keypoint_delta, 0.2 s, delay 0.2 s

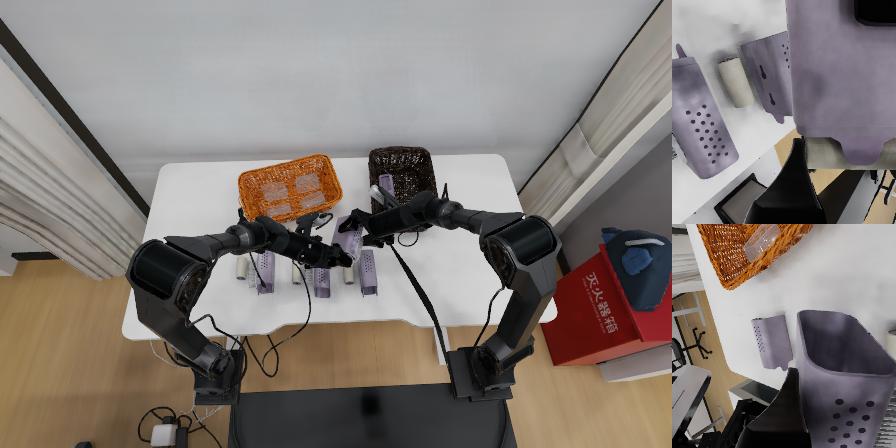R 50 841 453, -70 71 9, 69 70 -17, 66. L 13 831 371, 73 68 2, 67 -71 -23, 62. Camera 1014, 1 87 50, 100 -1 0

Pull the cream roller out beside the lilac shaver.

R500498500530530496473472509 L495500481473529505528471487
